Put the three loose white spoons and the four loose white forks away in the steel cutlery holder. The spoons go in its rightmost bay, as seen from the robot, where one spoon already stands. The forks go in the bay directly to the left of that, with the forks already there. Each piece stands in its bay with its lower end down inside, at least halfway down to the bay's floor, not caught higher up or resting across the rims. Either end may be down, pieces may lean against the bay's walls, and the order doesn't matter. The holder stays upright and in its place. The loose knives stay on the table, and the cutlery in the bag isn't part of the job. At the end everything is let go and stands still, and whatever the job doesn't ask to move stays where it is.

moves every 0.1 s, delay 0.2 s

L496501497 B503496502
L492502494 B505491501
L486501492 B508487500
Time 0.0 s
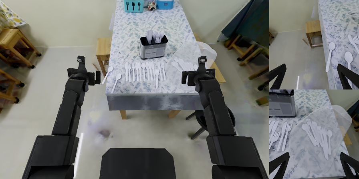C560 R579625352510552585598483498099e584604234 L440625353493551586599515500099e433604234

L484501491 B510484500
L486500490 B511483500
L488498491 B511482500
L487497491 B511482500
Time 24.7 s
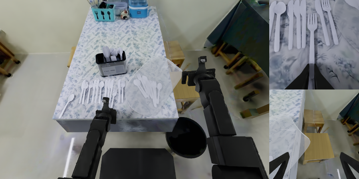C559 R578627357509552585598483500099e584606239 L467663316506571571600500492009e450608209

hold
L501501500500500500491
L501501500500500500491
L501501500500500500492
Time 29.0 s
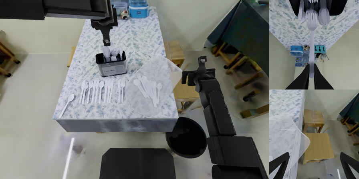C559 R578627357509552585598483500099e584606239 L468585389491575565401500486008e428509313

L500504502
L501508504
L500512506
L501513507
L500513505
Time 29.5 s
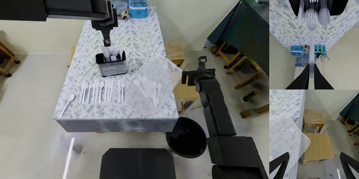C559 R578627357509552585598483500099e584606239 L468586390491575565401501486008e429510313

L499513503
L499514500
L499513500
L500513501
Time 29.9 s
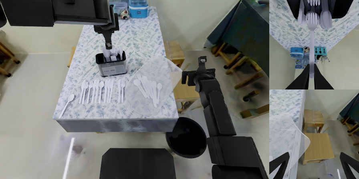C559 R578627357509552585598483500099e584606239 L468592391491576564401500486008e431514314

L500513502
L500514501
L499514501
L500516501
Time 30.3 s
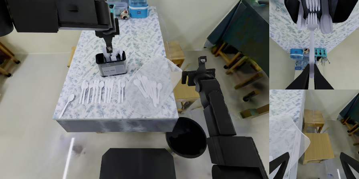C559 R578627357509552585598483500099e584606239 L468597391491576564401500486008e432517315

L499518501
L499524501
L499527501
L498529500
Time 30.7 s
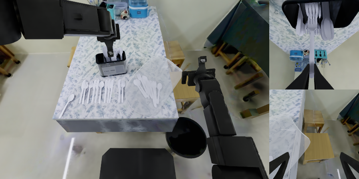C559 R578627357509552585598483500099e584606239 L468603391492576565401501487008e433521315

L498528501
L498526501
L498524502
L498520502
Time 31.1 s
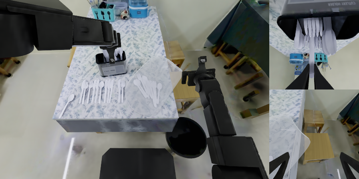C559 R578627357509552585598483500099e584606239 L468614391492576564401501487008e436529315

L498517502
L497510502
L498507502
L499502502
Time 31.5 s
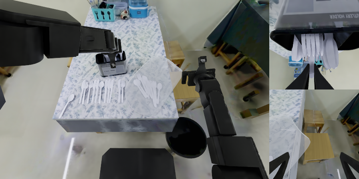C559 R578627357509552585598483500099e584606239 L468622391491576564401500486008e439534315

hold
hold
hold
L500500501500500500514
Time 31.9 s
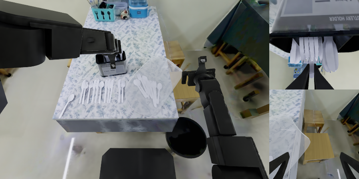C559 R578627357509552585598483500099e584606239 L468623391491576564401500486008e439535315

L500500500500500500512
L499494495500498498510
L499488489500495496500
L499483477501486485500
L492483467502477476500
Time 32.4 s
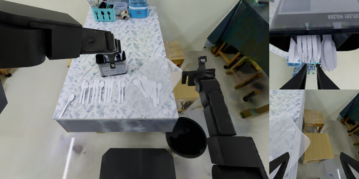C559 R578627357509552585598483500099e584606239 L468621390489575565401500483018e435536313

L483487459503470468500
L481500448502466464500
L480506445503465462500
L478503450505464461500
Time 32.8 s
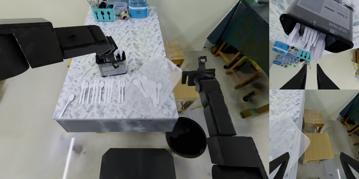C559 R578627357509552585598483500099e584606239 L460616377489574566425538445018e417545302

L475503455505464462500
L473505458505464463500
L473509459505464463500e477542428
L474512459504465464500e485540427
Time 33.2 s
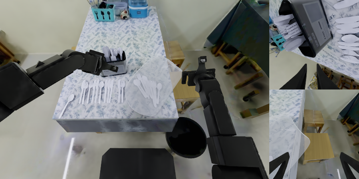C559 R578627357509552585598483500099e584606239 L452620361492574567482565426018e401564280

L476516461503464463500
L476516465504464464500
L478518470505464463500
L485523470504465462500
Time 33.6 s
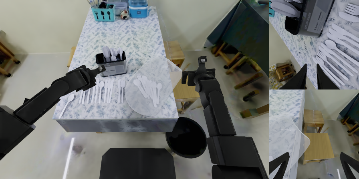C559 R578627357509552585598483500099e584606239 L441628346493573568554560441018e397580253

L489528474504464462500
L486530478504464463500
L487538483502475474500
L484546485499485487500
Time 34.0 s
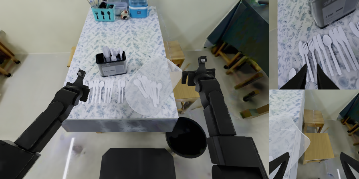C559 R578627357509552585598483500099e584606239 L434639334497570571599513491018e405592231

L487543491498493494500
L491536496499497498500
L496526498
L498518500
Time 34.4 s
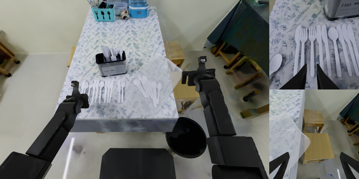C559 R578627357509552585598483500099e584606239 L430654330496570572600502503018e412597225

L501508501
L501501503
L501497505
L501497505
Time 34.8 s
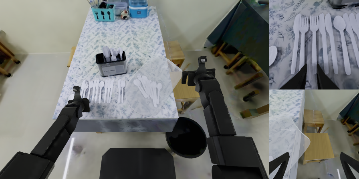C559 R578627357509552585598483500099e584606239 L430660328496571570600502504018e414598225

L501497505
L501497505
L501497504
L500498503
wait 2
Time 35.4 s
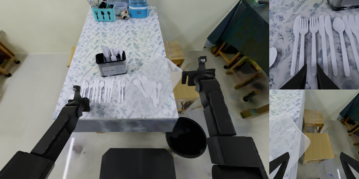C559 R578627357509552585598483500099e584606239 L430659329496571570600502504018e414598225

L501505501
L502510502
L503512500
L502510498
L500506498499500500490
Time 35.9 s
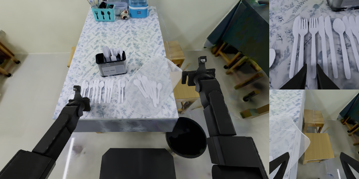C559 R578627357509552585598483500099e584606239 L430661330496570571600501504018e414598226

L499503499499499500490
L500502500500499500495
hold
hold
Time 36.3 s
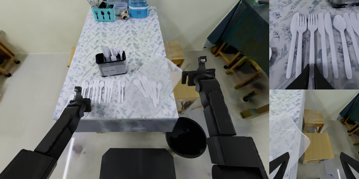C559 R578627357509552585598483500099e584606239 L431662330497571571600501504009e415599227

L499502499
L499501499499500500491
L500501499499500500491
L499501500500500500492
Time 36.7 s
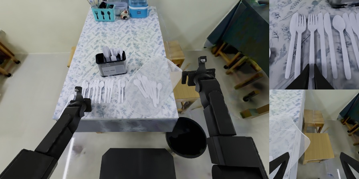C559 R578627357509552585598483500099e584606239 L431662330497570571600501504008e415599227

L500501500500500500492
L499501500500500500492
L500495500
L500490499
L503472502
L505457506
L513435516504502501492
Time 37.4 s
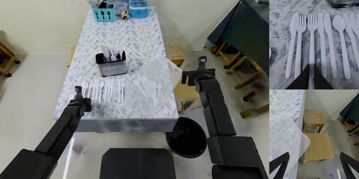C559 R578627357509552585598483500099e584606239 L431661330496572569600500505008e415599227

L514425520504503502492
L518417529505514512492
L521415536506523521492
L523417539505530527492
